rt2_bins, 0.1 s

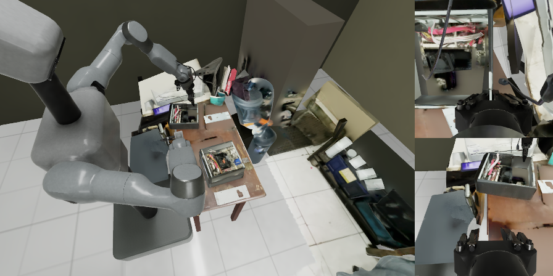R 335 137 85, 0 64 -77, 100 1 0, 50. L 501 482 45, 16 -4 -99, 24 97 0, 7. Camera 325 -527 1024, 16 57 -81, 96 -27 0

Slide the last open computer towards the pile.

0 128 128 128 128 128 128 113 127 118 128 127 129 133 255
